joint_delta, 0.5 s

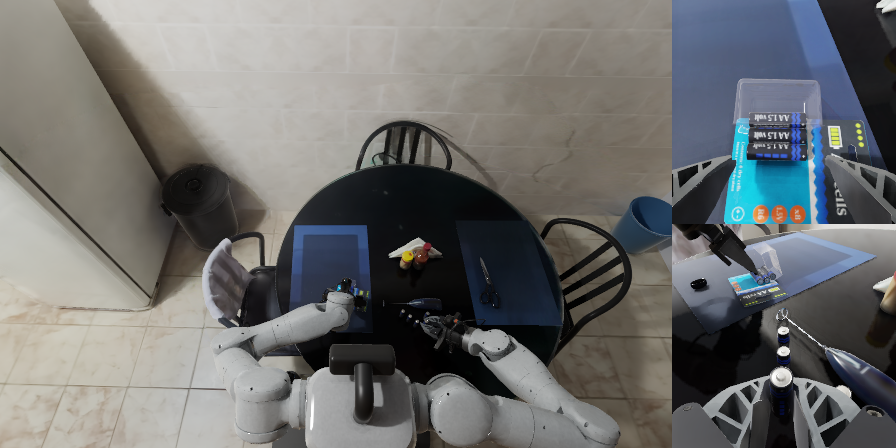R joints -152 -14 110 -111 49 -9 26, 316 -249 73, 50 68 -54, 79 -61 -3, 13. L joints 51 -59 -18 -108 -96 26 71, 429 17 40, 56 -12 -82, -18 -98 2, 63. Camera -139 45 1331, 56 1 -83, 2 -100 0

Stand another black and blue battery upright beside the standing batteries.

R523542437512499479454495 L498495506506503501508501
